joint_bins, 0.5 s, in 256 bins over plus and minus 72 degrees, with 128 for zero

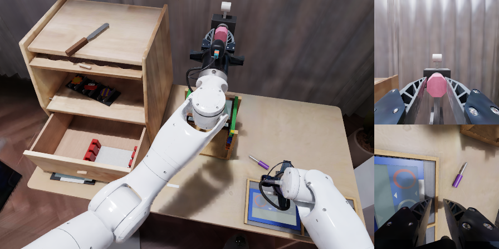R joints -80 -29 65 -104 -28 27 64, 422 -337 56, 34 -1 -94, 94 -3 34, 25. L joints 45 -108 -62 -66 -5 16 31, 695 -76 427, 99 -4 14, -4 -100 0, 36. Camera 84 -72 861, 55 9 -83, 15 -99 0

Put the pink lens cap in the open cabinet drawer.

128 128 128 128 128 128 128 71 143 154 133 79 115 167 109 0
